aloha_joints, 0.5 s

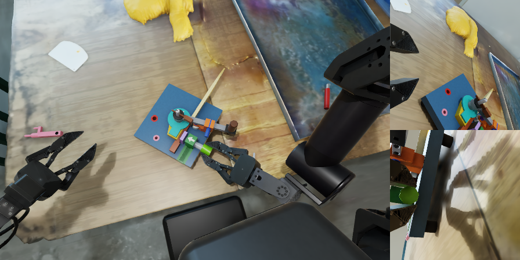R joints 66 -157 -8 -146 120 36 75, 302 -36 69, 68 57 -46, -70 69 -19, 28. L joints 149 60 118 -134 44 -19 -3, 383 279 171, 67 -56 -49, -74 -46 -49, 40. Camera 170 38 709, 31 -8 -95, -25 -97 0
[2.604, 1.056, 2.060, -2.331, 0.777, -0.338, -0.059, 0.38, 1.156, -2.748, -0.139, -2.542, 2.093, 0.621, 1.312, 0.27]

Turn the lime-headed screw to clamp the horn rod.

[2.604, 1.056, 2.060, -2.331, 0.777, -0.338, -0.059, 0.39, 1.126, -2.669, -0.060, -2.515, 2.034, 0.793, 1.060, 0.00]
